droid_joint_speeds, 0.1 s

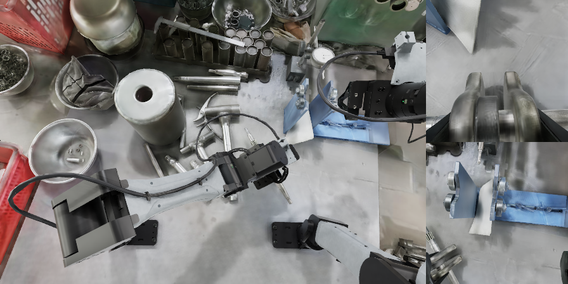R joints -12 76 97 -84 -7 -11, 274 -303 307, 46 2 -89, 1 -100 -2, 98. L joints -66 104 64 -10 -3 -2, 196 -156 79, 30 -56 -77, -89 -46 -2, 53. Camera 53 -2 730, 30 2 -95, 2 -100 -1

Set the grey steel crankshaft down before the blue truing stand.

[0.00, 0.00, 0.00, 0.00, 0.00, 0.00, 0.00, -0.02, -0.01, -0.03, 0.04, -0.02, -0.01, 0.87]
